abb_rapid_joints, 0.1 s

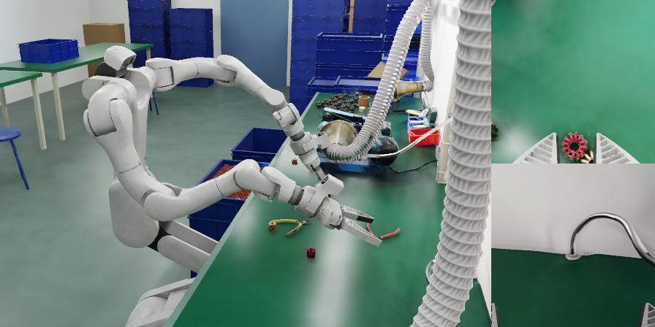R joints -67 0 0 -102 1 -54 1, 518 -219 134, 91 3 -42, 2 -100 -2, 119. L joints -10 51 115 -93 -141 14 55, 412 282 63, 47 15 -87, 30 -95 0, 30. Base. Camera 280 -1521 805, -10 93 -34, 99 10 0
T_ROB_R: MoveAbsJ [-66.9,0.0,0.1,-101.9,0.9,-54.2,1.1], vmax, fine, tool0;
T_ROB_R: g_MoveTo 118.6;
T_ROB_L: MoveAbsJ [-10.2,51.2,115.1,-93.2,-141.4,13.5,54.8], vmax, fine, tool0;
T_ROB_L: g_MoveTo 30.3;
Set_base [0.0,0.0,0.0];

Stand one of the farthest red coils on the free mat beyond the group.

T_ROB_L: MoveAbsJ [-12.9,49.0,120.5,-91.7,-144.1,11.7,52.4], vmax, fine, tool0;
T_ROB_L: g_MoveTo 31.0;
Set_base [-0.2,0.0,0.0];
